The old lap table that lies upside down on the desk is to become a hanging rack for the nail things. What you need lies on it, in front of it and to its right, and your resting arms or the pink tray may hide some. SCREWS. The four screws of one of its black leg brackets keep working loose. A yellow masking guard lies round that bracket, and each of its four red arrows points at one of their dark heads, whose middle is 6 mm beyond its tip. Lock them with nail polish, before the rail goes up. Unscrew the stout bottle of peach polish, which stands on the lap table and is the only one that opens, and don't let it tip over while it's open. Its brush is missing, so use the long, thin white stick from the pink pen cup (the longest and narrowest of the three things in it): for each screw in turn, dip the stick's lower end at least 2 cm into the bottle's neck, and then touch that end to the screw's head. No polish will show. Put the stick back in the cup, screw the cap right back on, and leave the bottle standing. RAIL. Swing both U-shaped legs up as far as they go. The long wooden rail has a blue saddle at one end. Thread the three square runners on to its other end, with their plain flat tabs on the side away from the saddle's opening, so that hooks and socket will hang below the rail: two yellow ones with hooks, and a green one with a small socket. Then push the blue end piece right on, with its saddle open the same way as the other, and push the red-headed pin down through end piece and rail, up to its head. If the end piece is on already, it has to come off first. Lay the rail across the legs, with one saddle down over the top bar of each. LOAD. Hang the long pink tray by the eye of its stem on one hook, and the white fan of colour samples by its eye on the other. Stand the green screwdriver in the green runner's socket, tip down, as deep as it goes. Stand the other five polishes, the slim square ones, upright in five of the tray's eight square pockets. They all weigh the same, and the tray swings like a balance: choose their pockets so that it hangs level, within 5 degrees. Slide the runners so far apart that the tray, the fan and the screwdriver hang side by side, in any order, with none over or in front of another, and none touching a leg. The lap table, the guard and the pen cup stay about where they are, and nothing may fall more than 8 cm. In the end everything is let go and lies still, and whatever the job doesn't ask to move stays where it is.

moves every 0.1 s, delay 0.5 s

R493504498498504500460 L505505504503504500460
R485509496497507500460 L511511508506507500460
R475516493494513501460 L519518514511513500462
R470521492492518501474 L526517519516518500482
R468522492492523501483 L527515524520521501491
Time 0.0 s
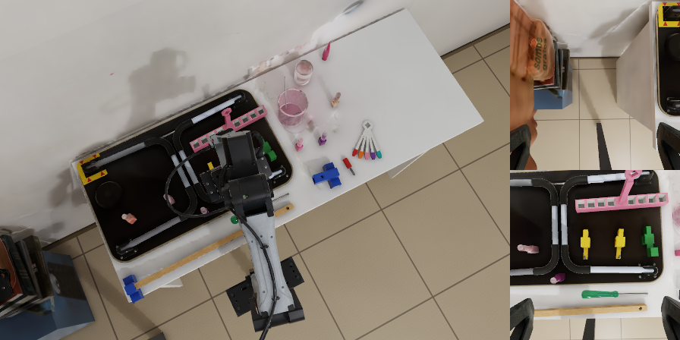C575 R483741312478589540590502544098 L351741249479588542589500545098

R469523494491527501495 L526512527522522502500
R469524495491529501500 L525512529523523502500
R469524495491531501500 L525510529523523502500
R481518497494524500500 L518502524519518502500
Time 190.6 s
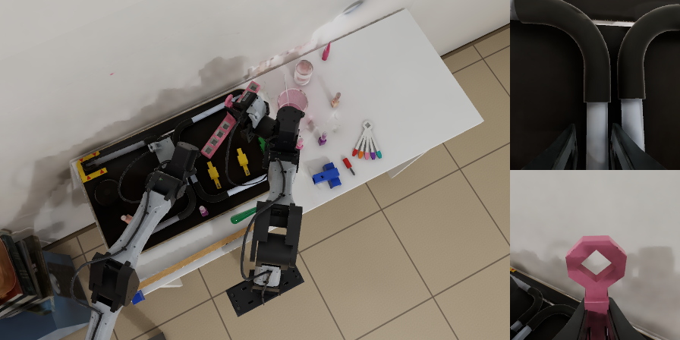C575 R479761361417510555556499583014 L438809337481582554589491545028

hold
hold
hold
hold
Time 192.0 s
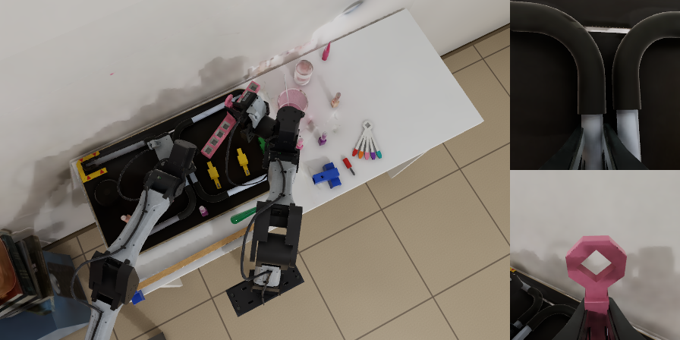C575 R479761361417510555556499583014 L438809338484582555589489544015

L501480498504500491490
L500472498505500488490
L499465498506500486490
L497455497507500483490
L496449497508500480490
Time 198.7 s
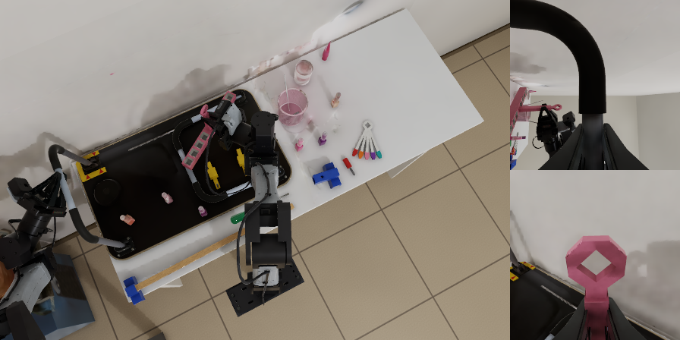C575 R461767356413513548549502587014 L382749312547478585476404489015

R462496480503497501490
R469495481503497501490
R470495483503498502490
R470497484503498502490
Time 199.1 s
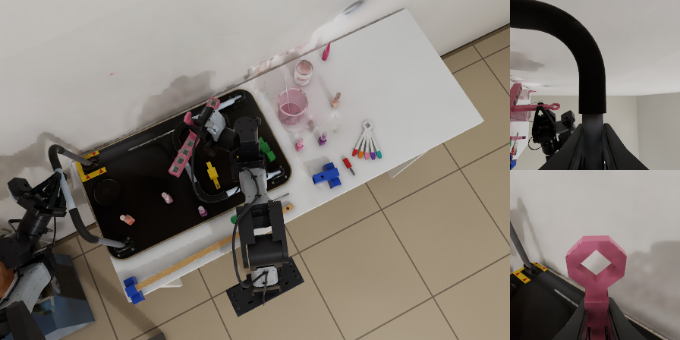C575 R451768351411513544544502590014 L382749312547478585476404489015

R465499482502498501490
R458502479502496501490
R458506480501497501490
R467507485
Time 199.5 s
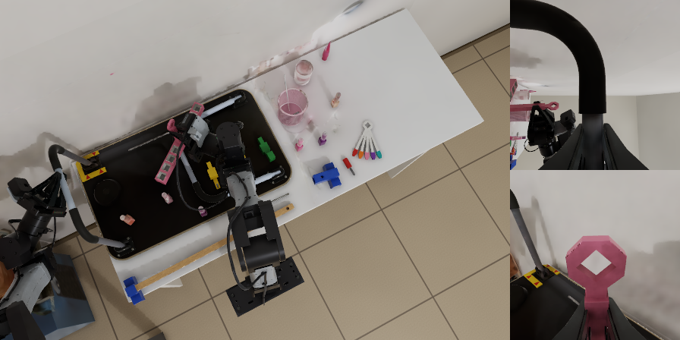C575 R439769346409513539540501592014 L382749312547478585476404489015

R469507487500500501490
R469505488
R474511490
R479516493502501502490
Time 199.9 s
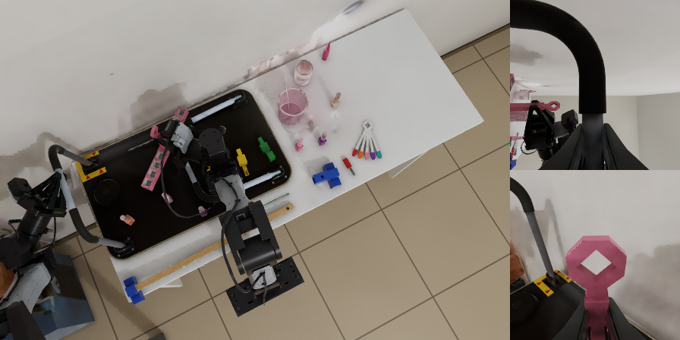C575 R428769341407513535535499594014 L382749312547478585476404489015

R490516498502502503490
R496514500502502503490
R498512498503501503490
R498511496503500503490
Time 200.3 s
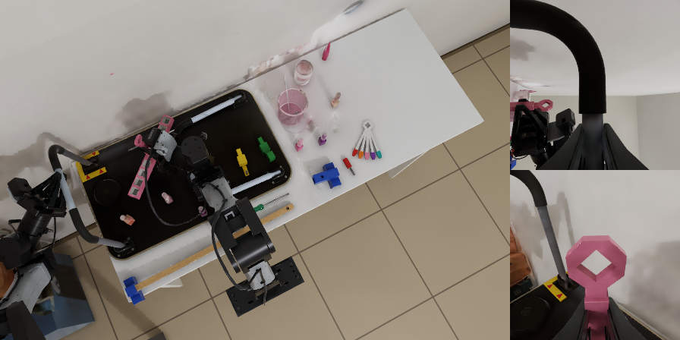C575 R417775336407515533533501594014 L382749312547478585476404489015

R499511495502500503490
R499507494
R499505494
R499504494
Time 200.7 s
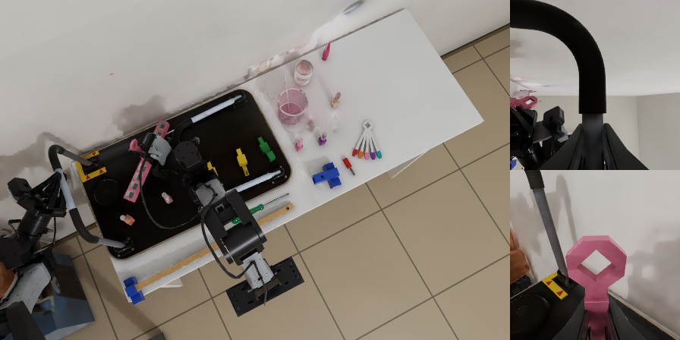C575 R415780337407515534535501594014 L382749312547478585476404489015

R499506494
R499509494
R499510494
R499507494
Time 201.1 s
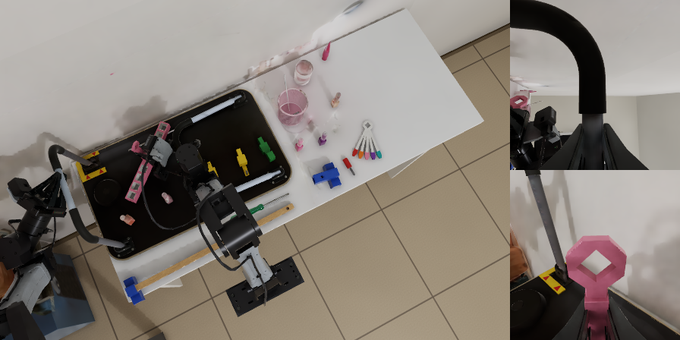C575 R415784337407514535535501594014 L382749312547478585476404489015

R499503494
R499502493
R500502493
R500502493
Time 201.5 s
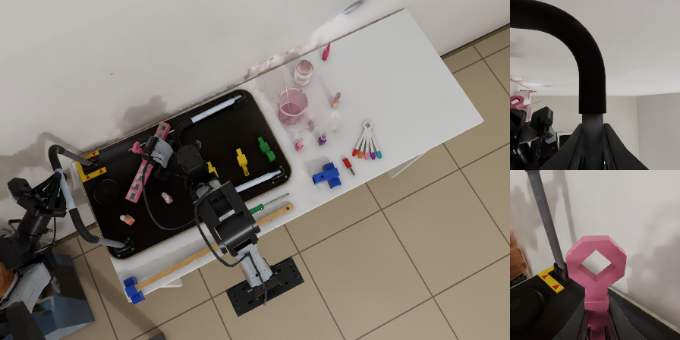C575 R415786337407513535535500594014 L382749312547478585476404489015

R499502493
R499502494
R498502496
R499502498
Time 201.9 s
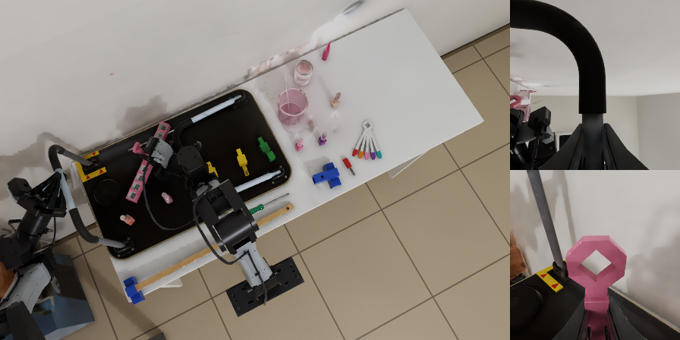C575 R415786337407513535535500594014 L382749312547478585476404489015

R500502499
R500502499
hold
hold
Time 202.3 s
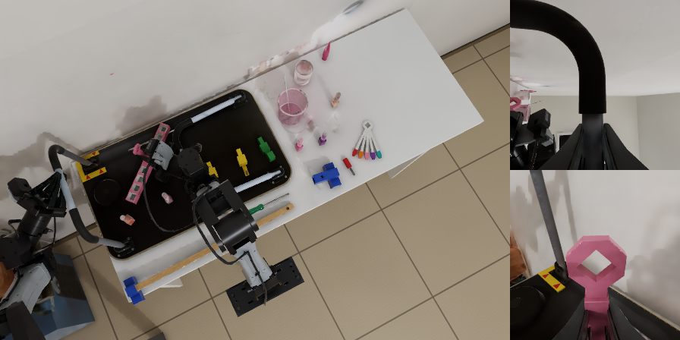C575 R415786336407511535535500594014 L382749312547478585476404489015

R500502500
R500502500
hold
R500502500
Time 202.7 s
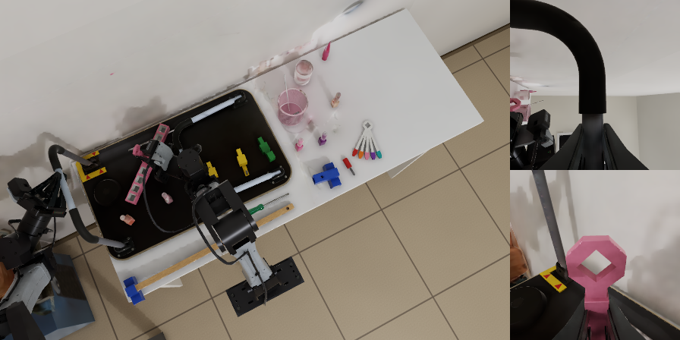C575 R415786336407511535535500594014 L382749312547478585476404489015

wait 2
R500502500500500499515 L500500500500500500522
R500502500500500499515 L500500501500500500522
R500502500500500499513 L500500500500500500518
L503492500504500501500
L504490499505501501500
L504490499505501501500
R509500498 L499492494504498500500
R518499495 L494496488503496500500
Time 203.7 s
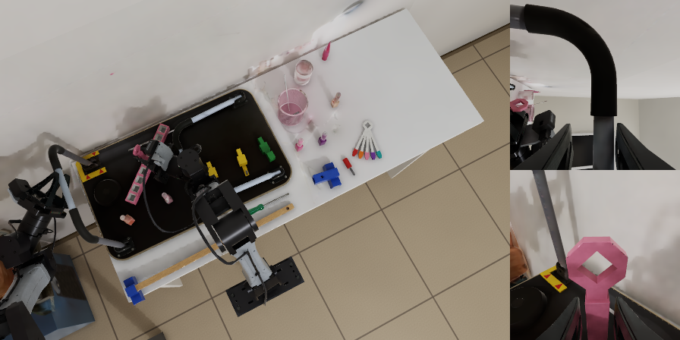C575 R415786336407511535535500594027 L381752312546482587475403493035

R527497493 L490500483501494499500
R531489493 L486497481501492499500
R525473493503502501500 L485498479501492501500
R517465490503503500500 L487497479502492503500
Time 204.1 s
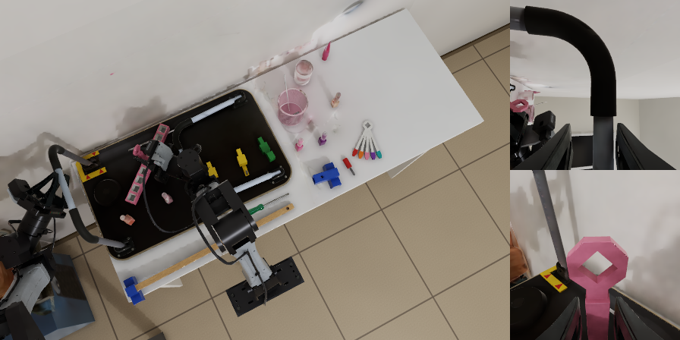C575 R416787335407512535535500594027 L381751311546480586476403491035

R512466484500507496505 L491497484506494511500
R512473481496512492505 L495499489509496517500
R512488478491516488500 L500501495511499522500
R513499479488519486500 L503506498511502525500
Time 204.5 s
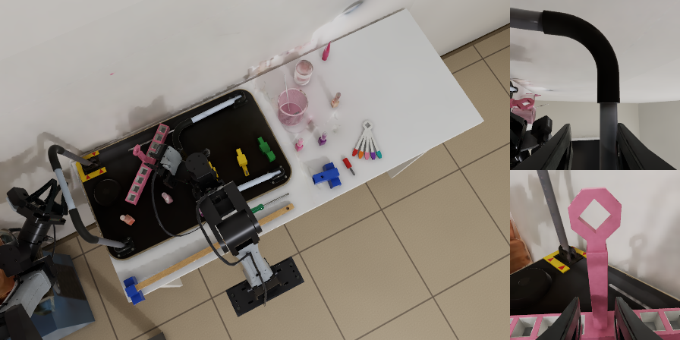C575 R424788332408515536537503593027 L378755306541482590475403492036

R516509482486522484500 L505513500510503526500
R519513483484524484500 L504514502510504527500
R521514483484525484500 L504509503512504528500
R524512482484525484500 L504506503513505529500
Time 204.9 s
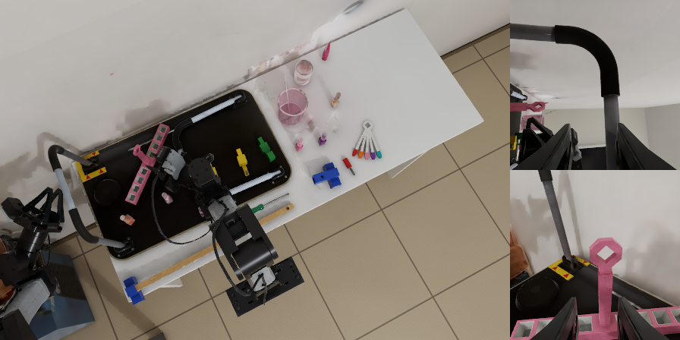C575 R425778326411518542543501590032 L376756303539482590486402486036

R525511482485526484500 L504508503513505529500
R525506483486526484500 L503511503512504529500
R524501483488526485500 L503514504510504528500
R525501483489526486500 L503515504509504528500
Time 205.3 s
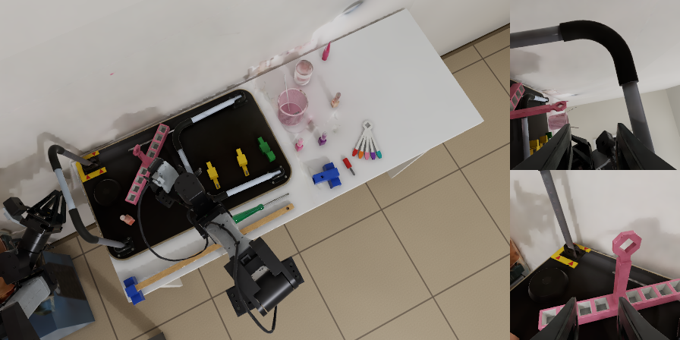C575 R427779317425538554559504580032 L378762304547486587512403478036

R526509483490523488500 L502516505509504527500
R527517483492521490500 L502518505509504527500
R524521487495516494500 L502519505508504527500
R519520490498512497500 L503520505508505527500
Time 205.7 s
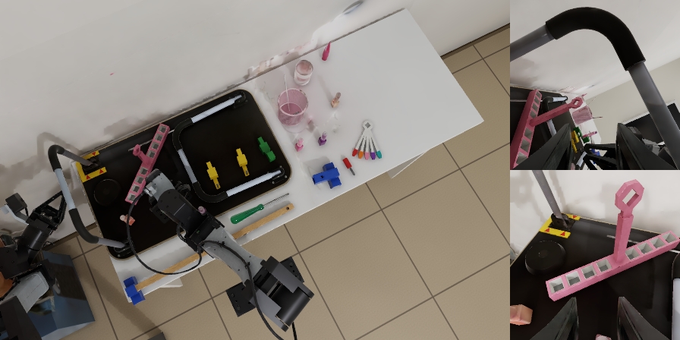C575 R430781309443556560574503567032 L379765305554490584536413466036

R515514496499509499500 L504519505508505527500
R510505500500507500500 L505519505508505527500
R505496503501505502500 L506519504508505527500
R504496503502504501500 L507518504509506527500
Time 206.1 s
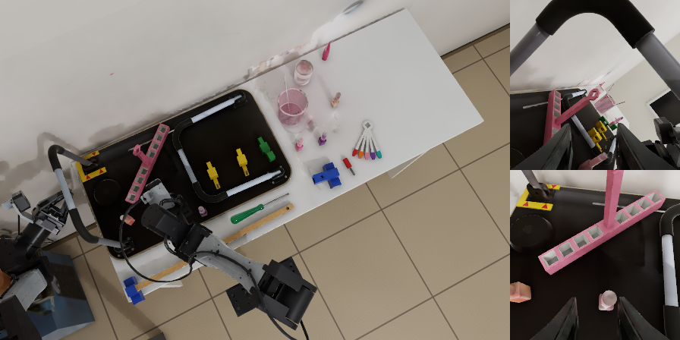C575 R434786303458566562582500557032 L380769306558496581553426459036

R504496502501503501500 L508517504509506527500
R503496502501503501500 L509516505509506527500
R503497501 L508516505509506527500
R502497501 L506516505509505527500
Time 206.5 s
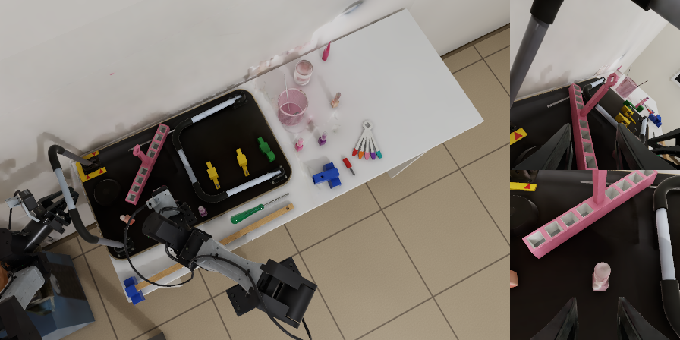C575 R437791301462568563585499552032 L380776307560507580570448451036

R502497500 L505516505508504524500
R501497500 L505516505506503520500
R500498500 L504515505505503516500
L503511505503502511500
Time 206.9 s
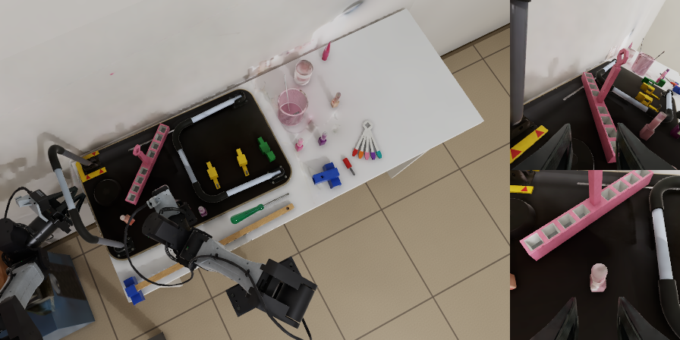C575 R437790302463568564586499551032 L382781308562514577577469444036

L502510505502501507500
L502509505501501505500
L503509505501501505500
L503509505501501504500
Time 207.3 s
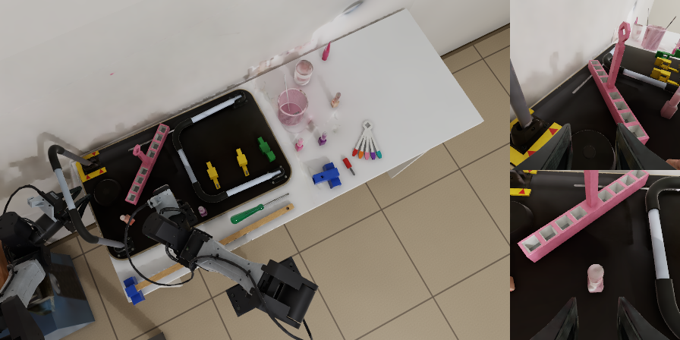C575 R438790302464567565587499550032 L383785309561521576579490440036

L504508505501501504500
L503505505
L502501504
L501499504
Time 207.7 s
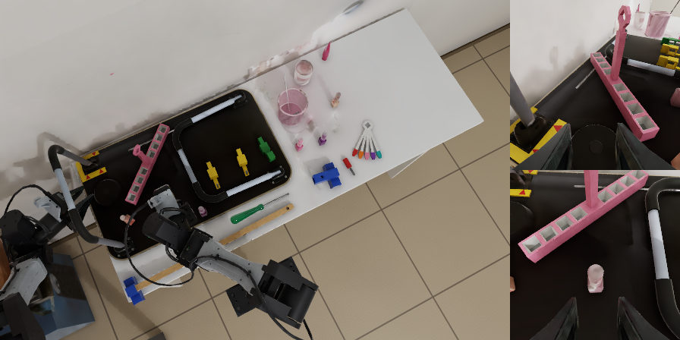C575 R438790302464567565587499550032 L384789309560524576579497439036

L501498504
L501498504
L501498504
L501499503
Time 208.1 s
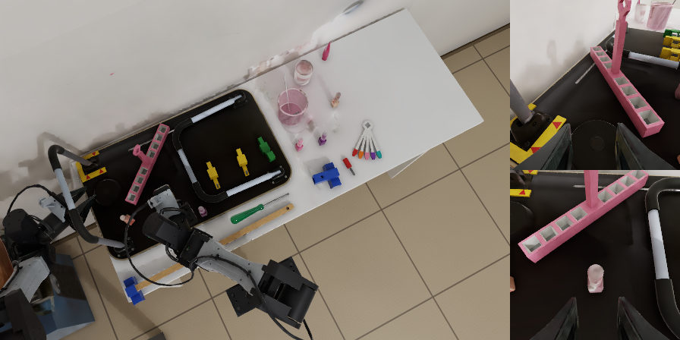C575 R438790302464567565587499550032 L384791310560525576579498439036

hold
hold
hold
hold
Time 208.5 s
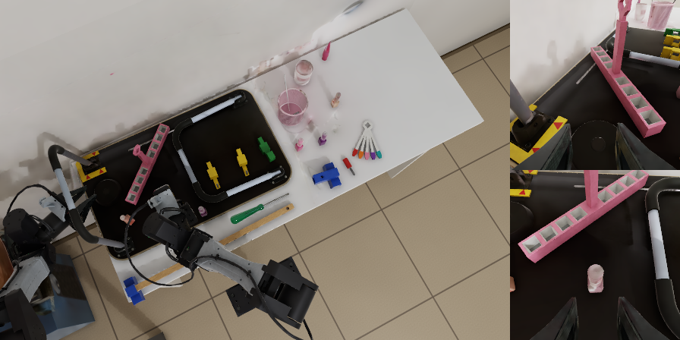C575 R438790302464567565587499550032 L384790310560525576579500438036

hold
R497506506500498500500
R495511511500497500500
R493515513500496500500
R496511511500497501500
R494508509501497501500
R493505508501497502500
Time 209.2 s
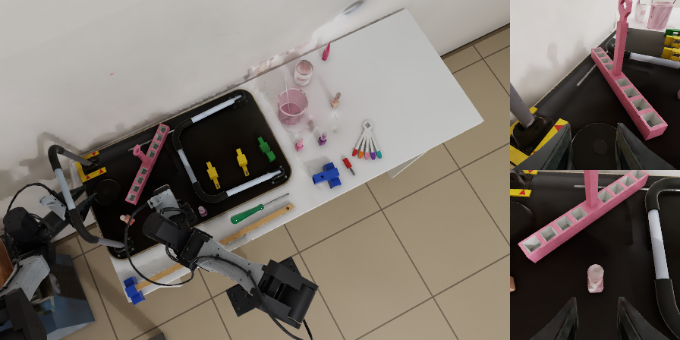C575 R437790302463567564586499550032 L384790311560525576579500438036

R493507509
R495508509
R495507509
R495506508
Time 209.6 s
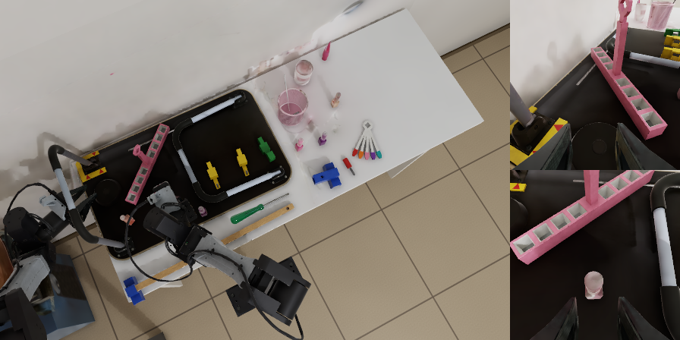C575 R436793305463568563585499552032 L384790311560525576579499438036

R495506508
R497504507
R498501505
R498499504
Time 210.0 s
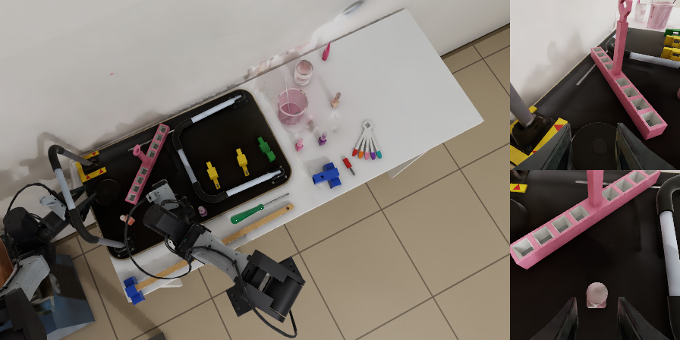C575 R435796307462568563585499553032 L384790311560525576579499438036

R499500503
R499500503
R499500503
R500501503
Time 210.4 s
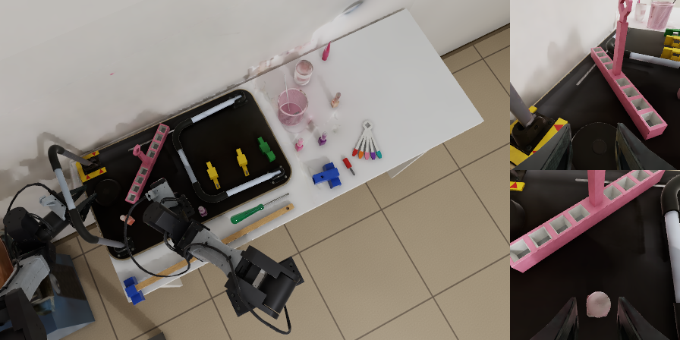C575 R434797308462568563585499553032 L384790311560525576579499438036

R500501502
hold
hold
hold
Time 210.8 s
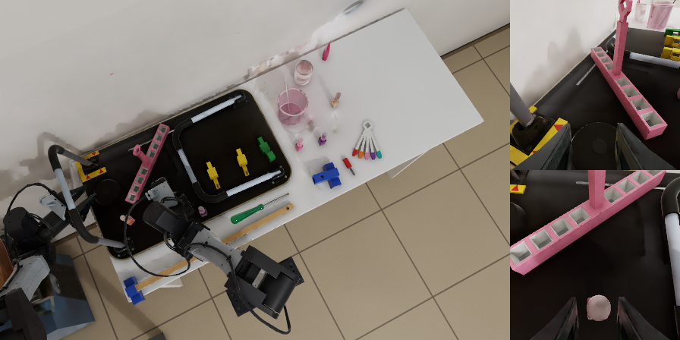C575 R434797308461567563585499553032 L384790311560525576579499438036

R500501499500500500492
R501501500500501500492
R501501500500501500484
R501501499500501499485
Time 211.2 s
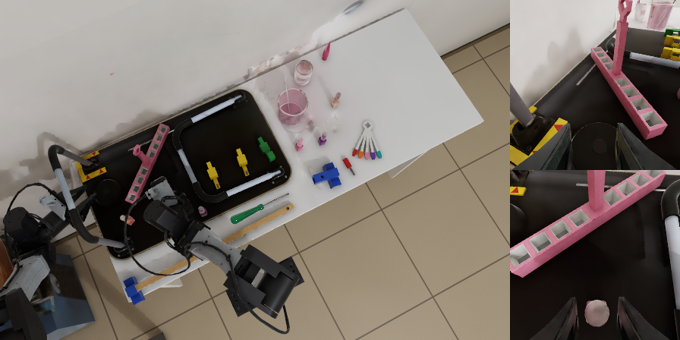C575 R433797309460567563584499554032 L384790311560525576579499438036

R501501499500501499488
R501501499500501500490
R501501500500501500495
R501501500500501499495
R501490500500501499495
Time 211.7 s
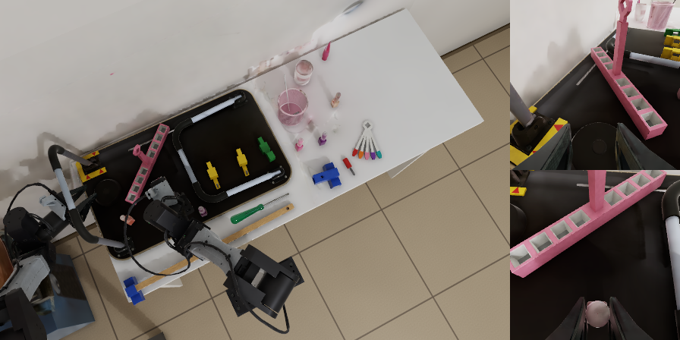C575 R433797309460567563584499554014 L384790311560525576579499438036

R501479500
R501468500
R500458500
R494462504501495502490
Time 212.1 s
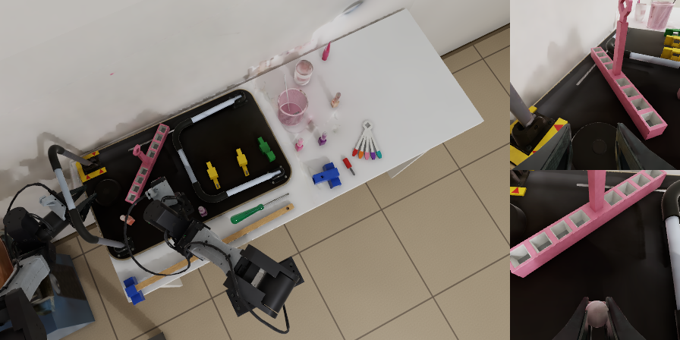C575 R433797309460567563584499554014 L384790311560525576579499438036

R489473507501490502490
R483484509500481500490
R477487511500475500490
R470486512500471501490
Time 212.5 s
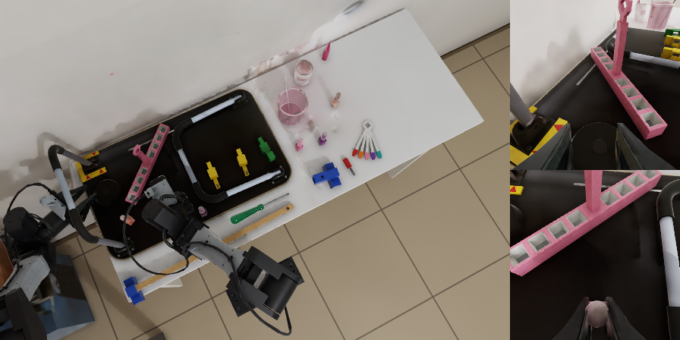C575 R433791309462567563585498553014 L384790311560525576579499438036

R465484510501468502490
R464483509502468502490
R465482508502468503490
R468483506502470503490
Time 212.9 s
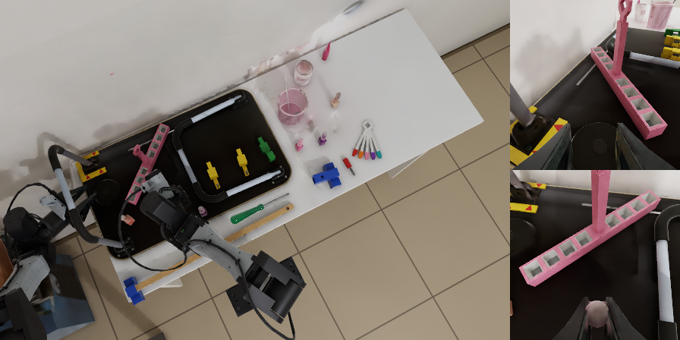C575 R431787313456568559579498561014 L384790311560525576579499438036

R472484504501472503490
R474486502501476502490
R476486502501478502490
R478487502500482502490
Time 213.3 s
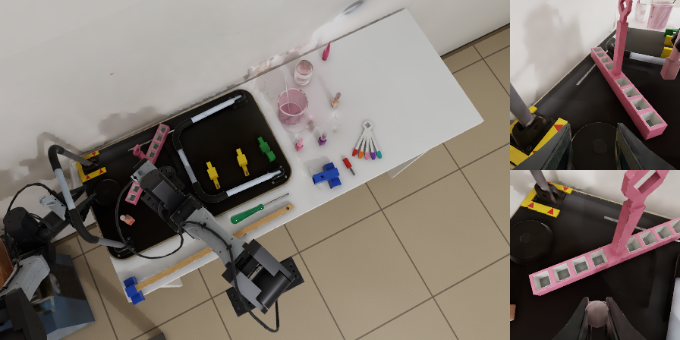C575 R423786318444569546562498578014 L384790311560525576579499438036

R480488502500486502490
R486497499500490502490
R491504497500493502490
R494508496500494502490
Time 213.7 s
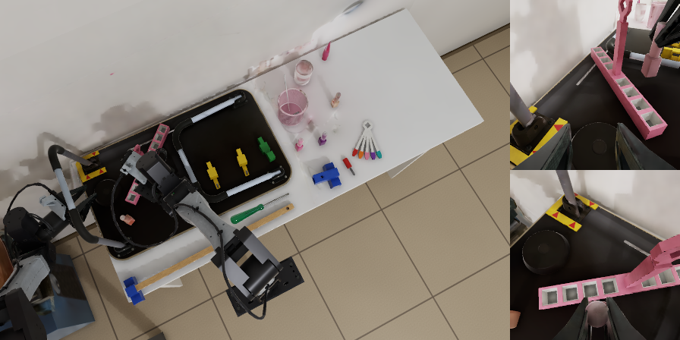C575 R416784321435568534545498589014 L384790311560525576579499438036

R495505496500495503490
R495504497500495503490
R494502498500496504490
R494502499501496504490
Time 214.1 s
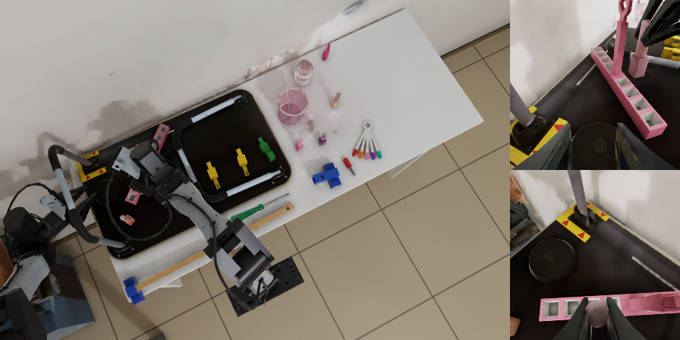C575 R412785323433569529538498593014 L384790311560525576579499438036

R495504498500496503490
R495504498500496503490
R494503498501496503490
R495500498501496504490
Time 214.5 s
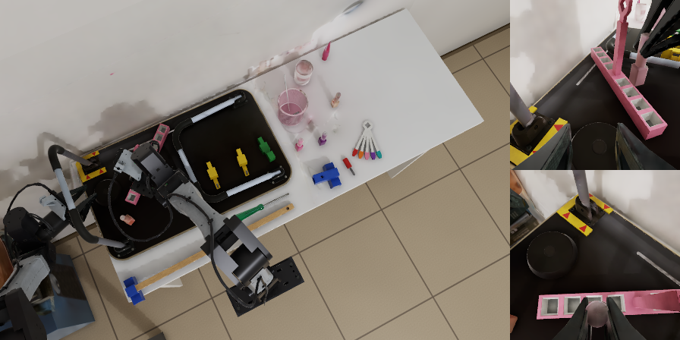C575 R412788322433569528537498593014 L384790311560525576579499438036

R495498498501496504490
R494495499501496504490
R494495499501496503490
R495495498500496503490
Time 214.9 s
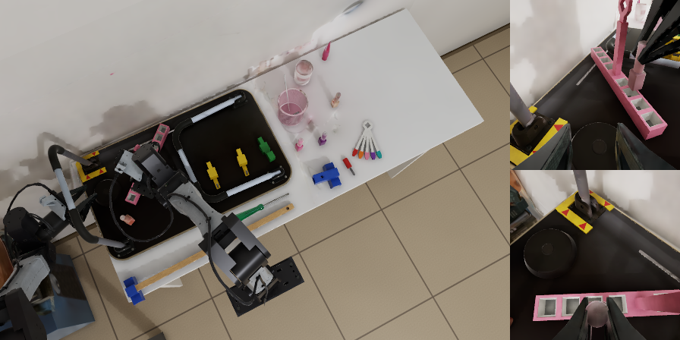C575 R412790322433569528537499593014 L384790311560525576579499438036

R495495498500496503490
R495495499500497503490
R496496500500498502490
R498497501
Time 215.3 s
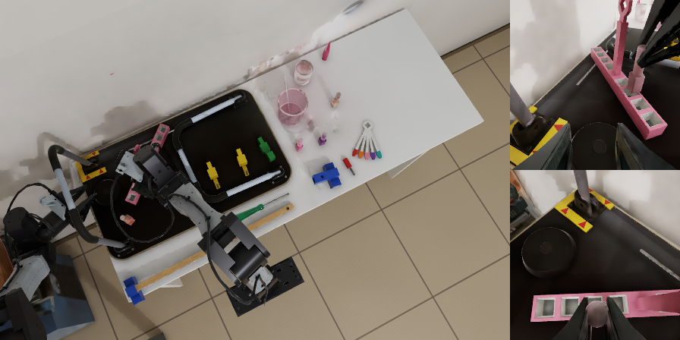C575 R412791322433569528537498593014 L384790311560525576579499438036

R499497502
R499496502
R499496502
R499497501
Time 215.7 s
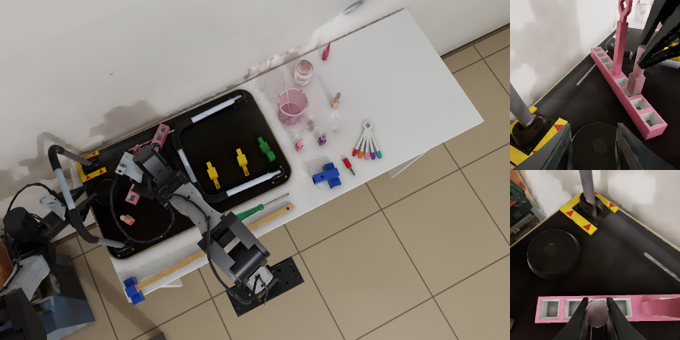C575 R411790322431568525534499594014 L384790311560525576579499438036

hold
hold
hold
R501501501
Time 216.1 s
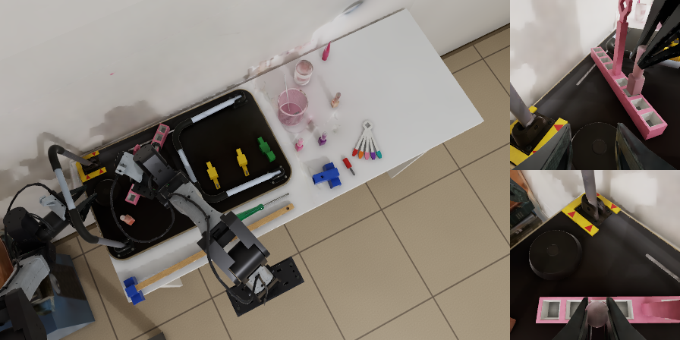C575 R411790322430567525534500594014 L384790311560525576579499438036

R501502501
R502502502500501501490
R502503503
R502505502
R502508500
R502510499
R502513498
R503515497
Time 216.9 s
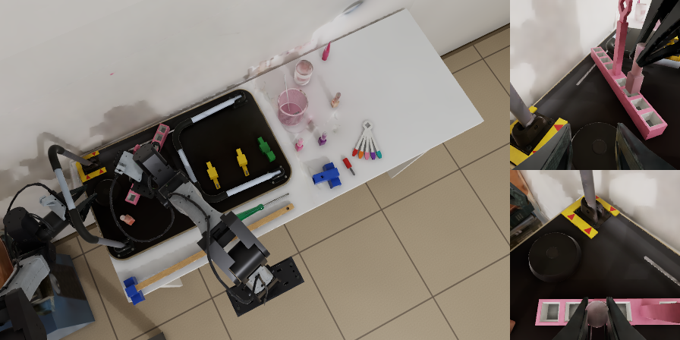C575 R411789323430566526534499594014 L384790311560525576579499438036

R504515497
R504513496
R503510497
R503509497
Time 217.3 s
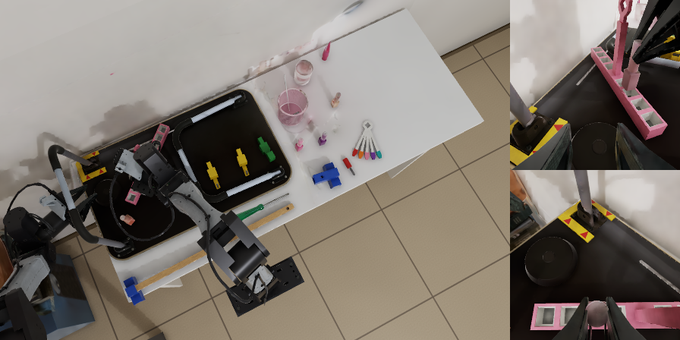C575 R410789324429565527534498594014 L384790311560525576579499438036

R503509497
R503509497
R503508497
R503508497
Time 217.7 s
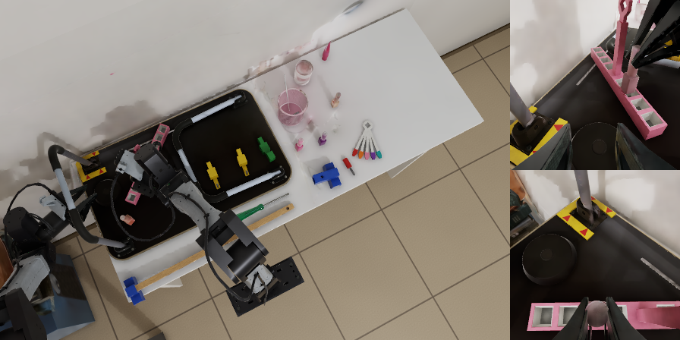C575 R411791323429565527534499594014 L384790311560525576579499438036

R503508497
R503507497498500498490
R504507497498500497490
R504507497498500497490
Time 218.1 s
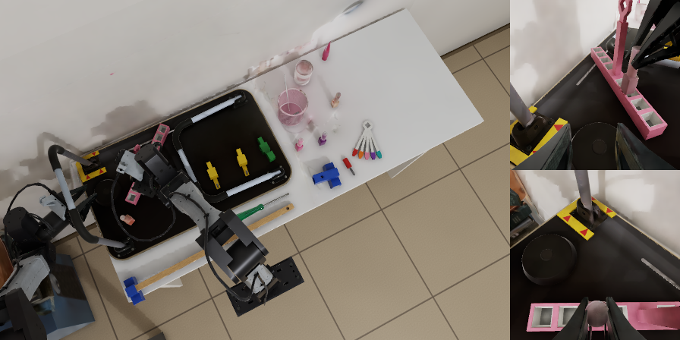C575 R410791323428564527534498594014 L384790311560525576579499438036

R504507497498500497490
R504507497498501498490
R504507497498501498490
R504507497498500498490
